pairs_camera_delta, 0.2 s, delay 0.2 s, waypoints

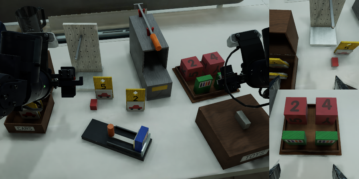R 247 -34 689, -22 -1 98, 95 -22 21, 59. L -186 -19 611, 1 -11 99, 100 -1 -1, 64. Camera 602, 0 -68 -73

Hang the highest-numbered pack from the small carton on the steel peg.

R: position x=+0 y=-1 z=+0 rotation rx=-0.5 ry=+0.3 rz=-0.2 grip=+1 | L: position x=-80 y=+36 z=-20 rotation rx=+0.4 ry=+1.1 rz=+1.3 grip=+1
